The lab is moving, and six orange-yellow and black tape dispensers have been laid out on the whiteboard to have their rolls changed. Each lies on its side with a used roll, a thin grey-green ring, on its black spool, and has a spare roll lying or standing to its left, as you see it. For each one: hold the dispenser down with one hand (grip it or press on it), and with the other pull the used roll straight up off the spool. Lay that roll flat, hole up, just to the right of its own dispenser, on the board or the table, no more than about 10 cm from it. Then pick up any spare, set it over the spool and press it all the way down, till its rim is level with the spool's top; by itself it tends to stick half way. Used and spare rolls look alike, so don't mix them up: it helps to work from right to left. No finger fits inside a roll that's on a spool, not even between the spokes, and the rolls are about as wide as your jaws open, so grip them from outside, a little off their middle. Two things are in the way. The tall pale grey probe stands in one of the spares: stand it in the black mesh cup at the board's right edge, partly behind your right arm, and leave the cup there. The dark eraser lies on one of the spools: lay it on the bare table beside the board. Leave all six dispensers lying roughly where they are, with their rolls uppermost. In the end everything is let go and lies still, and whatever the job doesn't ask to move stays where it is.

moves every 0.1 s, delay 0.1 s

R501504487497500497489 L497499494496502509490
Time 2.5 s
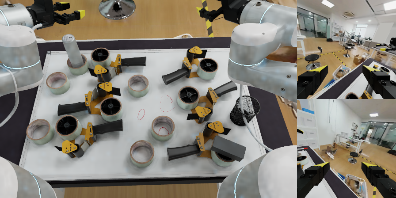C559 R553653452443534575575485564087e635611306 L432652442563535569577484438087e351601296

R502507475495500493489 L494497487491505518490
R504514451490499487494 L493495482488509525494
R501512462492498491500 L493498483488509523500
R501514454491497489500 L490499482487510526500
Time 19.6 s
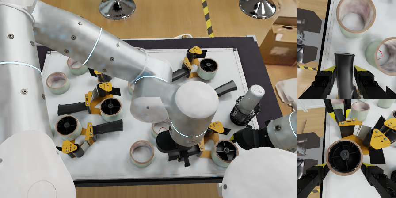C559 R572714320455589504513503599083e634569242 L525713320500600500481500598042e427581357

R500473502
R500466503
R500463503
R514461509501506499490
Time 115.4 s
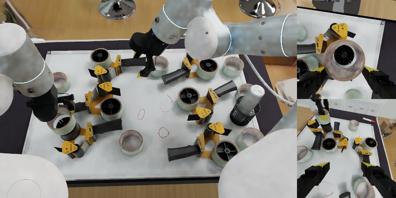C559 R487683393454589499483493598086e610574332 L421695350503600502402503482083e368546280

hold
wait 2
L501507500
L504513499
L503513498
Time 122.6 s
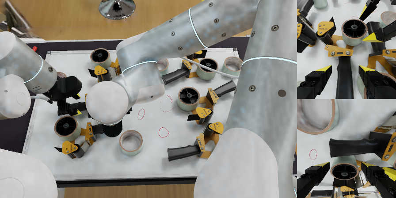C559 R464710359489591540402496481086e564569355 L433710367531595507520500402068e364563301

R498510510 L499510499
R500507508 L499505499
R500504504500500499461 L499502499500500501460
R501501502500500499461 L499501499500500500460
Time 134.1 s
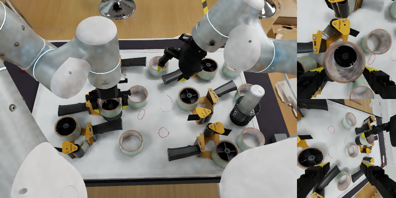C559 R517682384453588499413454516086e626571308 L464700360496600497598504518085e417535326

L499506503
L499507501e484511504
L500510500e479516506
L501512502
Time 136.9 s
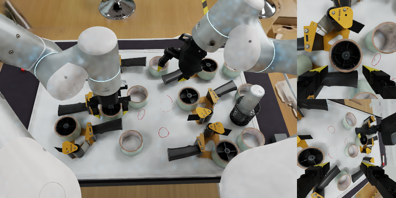C559 R517682384453588499413454516086e626571308 L463704357496600496598505519086e401545327

L506447503
L506459503
L503479501
L503491501
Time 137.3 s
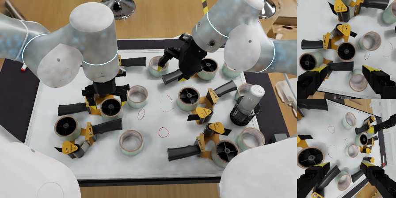C559 R517682384453588499413454516086e626571308 L464688357496600497598504519086e394537312

L501498499
hold
hold
hold
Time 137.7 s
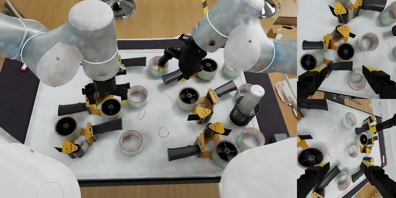C559 R517682384453588499413454516086e626571308 L464686357497600498598503519086e393536310

hold
hold
hold
hold
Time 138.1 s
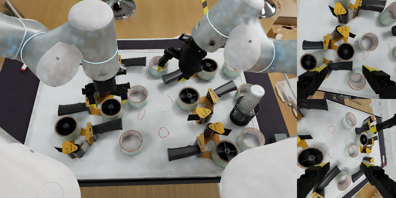C559 R517682384453588499413454516086e626571308 L465686357497600498598503519086e393536310

hold
hold
hold
hold
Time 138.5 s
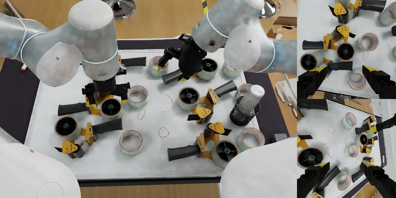C559 R517682384453588499413454516086e626571308 L465686357497600498598503519086e393536310

hold
hold
hold
hold
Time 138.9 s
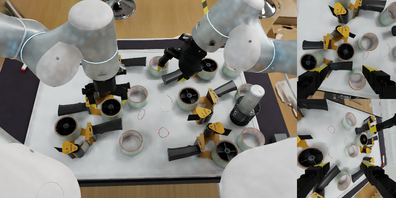C559 R517682384453588499413454516086e626571308 L465686357497600498598503519086e393536310

done
